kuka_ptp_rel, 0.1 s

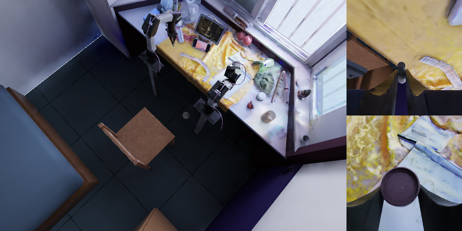R joints 3 80 27 27 -29 -11, 355 -237 101, 77 52 -38, 55 -83 -3, 51. L joints 4 91 61 -66 7 -55, 225 297 84, -10 -12 -99, 86 -52 -3, 12. Camera -580 -503 1650, 21 20 -96, 70 -71 0

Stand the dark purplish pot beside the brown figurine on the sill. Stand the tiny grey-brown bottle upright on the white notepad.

R: PTP_REL {A1 0.04, A2 0.01, A3 -0.01, A4 -0.05, A5 0.08, A6 -0.04}
R: GRIP(8.4)
L: PTP_REL {A1 0.11, A2 0.08, A3 -0.01, A4 0.06, A5 -0.01, A6 0.11}
L: GRIP(0.0)
